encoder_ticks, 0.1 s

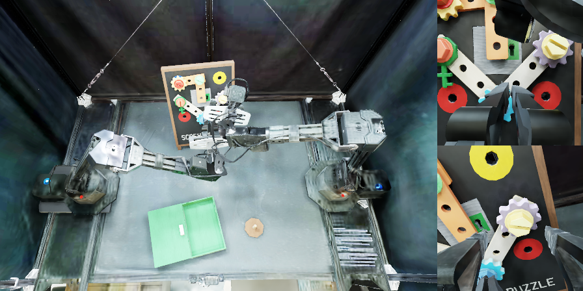R joints -8 11 6 -68 71 120, 243 -42 236, 90 10 -43, -3 -96 -29, 59. L joints -1 36 -6 81 94 61, 208 9 193, 99 12 -10, 11 -99 -3, 0. Camera -286 -20 962, 44 -1 -90, -1 -100 0
1958,2176,2119,1270,2850,3414,59,2037,2459,1979,2967,3118,2742,0

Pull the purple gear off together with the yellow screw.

1953,2178,2119,1273,2854,3409,59,2049,2466,1970,2978,3120,2749,0
